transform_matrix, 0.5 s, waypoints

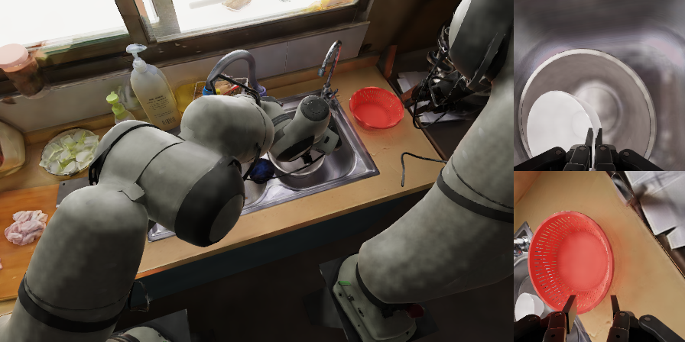R 417 -642 298, 31 26 -91, -53 -75 -40, 41. L 455 -300 139, 21 -14 -97, -97 4 -22, 4. Camera 2 3 978, 45 -14 -88, -29 -96 0
right matrix: 0.789 -0.527 0.315 0.417 -0.606 -0.752 0.260 -0.642 0.100 -0.396 -0.913 0.298; gripper: 0.041
left matrix: -0.074 -0.974 0.215 0.455 -0.989 0.043 -0.145 -0.300 0.132 -0.223 -0.966 0.139; gripper: 0.004

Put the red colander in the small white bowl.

right matrix: 0.517 -0.763 0.388 0.401 -0.850 -0.511 0.129 -0.615 0.100 -0.396 -0.913 0.292; gripper: 0.040
left matrix: -0.073 -0.974 0.215 0.455 -0.989 0.042 -0.144 -0.300 0.131 -0.223 -0.966 0.139; gripper: 0.000
